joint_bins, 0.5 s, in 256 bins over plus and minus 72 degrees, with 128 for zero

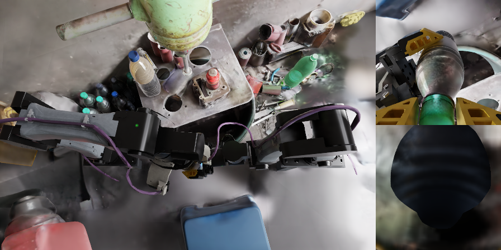R joints 94 111 26 72 0 1, -27 70 84, -6 98 -21, 100 6 -1, 68. L joints -97 86 82 -78 0 102, -33 78 198, -2 -15 -99, 31 94 -15, 30. Camera -126 -9 812, 29 10 -95, 2 -100 -9

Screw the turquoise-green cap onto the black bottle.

128 128 128 128 129 129 158 128 128 128 128 128 128 68
